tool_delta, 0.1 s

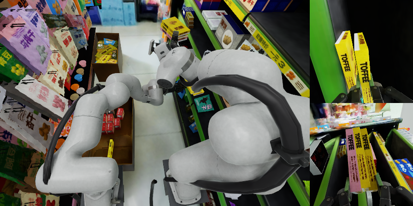R 142 475 740, 21 0 98, 0 -100 0, 49. L 307 871 735, 98 1 18, 1 -100 0, 17. Camera 1383, 5 84 55, 100 -6 0

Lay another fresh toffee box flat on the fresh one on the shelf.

R500500500500500500461 L501498503500500500483
